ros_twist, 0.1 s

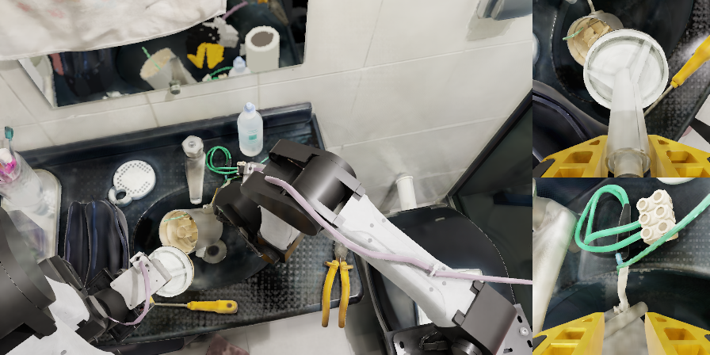R 397 61 27, 73 23 -64, -16 -86 -49, 25. L 199 244 157, 42 -33 -84, -83 -51 -22, 23. Camera -39 69 1027, 42 -8 -90, -20 -98 0

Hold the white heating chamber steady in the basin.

right_twist: {linear: {x: 0.038, y: 0.015, z: -0.045}, angular: {x: 0.00, y: 0.00, z: 0.00}}
right_gripper: {position: 0.025}
left_twist: {linear: {x: 0.000, y: 0.000, z: 0.000}, angular: {x: 0.00, y: 0.00, z: 0.00}}
left_gripper: {position: 0.000}
